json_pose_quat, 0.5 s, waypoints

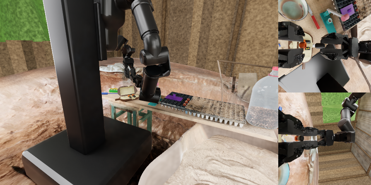R 243 -49 200, 58 80 17, 81 -57 -11, 17. L 282 8 178, -36 -40 -84, -83 55 9, 19. Camera -701 -649 447, 82 48 -32, 51 -86 0
{"right": {"position": [0.243, -0.049, 0.200], "rotation": [0.382, -0.590, -0.261, -0.662], "gripper": 0.017}, "left": {"position": [0.282, 0.008, 0.178], "rotation": [0.266, 0.463, -0.840, 0.094], "gripper": 0.019}}

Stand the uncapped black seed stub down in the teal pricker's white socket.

{"right": {"position": [0.250, -0.123, 0.147], "rotation": [0.227, -0.777, -0.151, -0.568], "gripper": 0.000}, "left": {"position": [0.418, -0.061, 0.123], "rotation": [0.047, 0.384, -0.917, 0.098], "gripper": 0.000}}
